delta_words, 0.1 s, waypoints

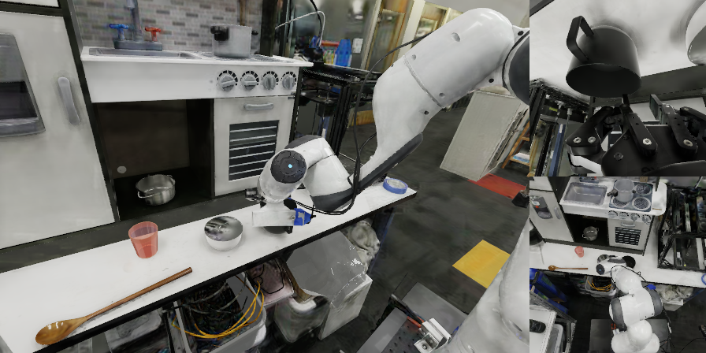R 35 460 693, -9 70 71, -99 0 -12, 36. Camera 585, 4 48 88, 100 -8 0

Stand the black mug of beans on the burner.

R left 9 down 43 away 21 tipnear 1 close 1
